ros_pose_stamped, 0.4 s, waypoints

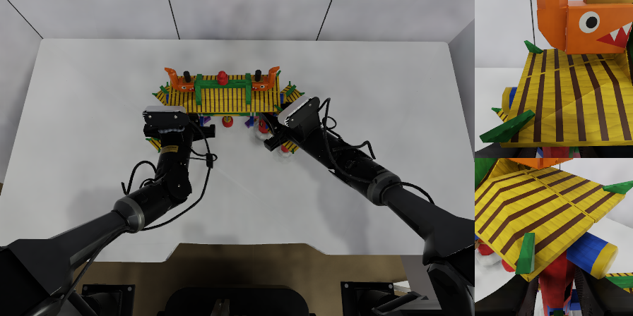R 422 -70 139, 70 63 -34, 67 -74 -1, 30. L 424 116 145, 93 -3 -36, -2 -100 3, 30. Camera 121 4 750, 29 0 -96, 0 -100 0
right_pose: {position: {x: 0.4217, y: -0.0699, z: 0.1391}, orientation: {x: -0.766, y: -0.291, z: -0.534, w: 0.209}}
right_gripper: {position: 0.0300}
left_pose: {position: {x: 0.4239, y: 0.1157, z: 0.1452}, orientation: {x: 0.823, y: -0.002, z: 0.567, w: 0.019}}
left_gripper: {position: 0.0300}

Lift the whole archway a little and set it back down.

right_pose: {position: {x: 0.4252, y: -0.0705, z: 0.1720}, orientation: {x: -0.744, y: -0.287, z: -0.564, w: 0.215}}
right_gripper: {position: 0.0000}
left_pose: {position: {x: 0.4289, y: 0.1133, z: 0.1824}, orientation: {x: 0.795, y: -0.012, z: 0.606, w: 0.013}}
left_gripper: {position: 0.0000}
